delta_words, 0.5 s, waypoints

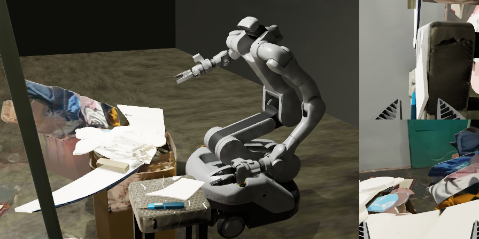R -15 553 2279, -91 40 -10, -11 0 99, 119. L 155 837 1482, -93 7 -35, 6 100 5, 39. Camera 854, 0 34 94, 100 0 0

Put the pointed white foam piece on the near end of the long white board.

R near 1 ccw 1 L down 9 away 3 tipnear 2 tipleft 1 open 1
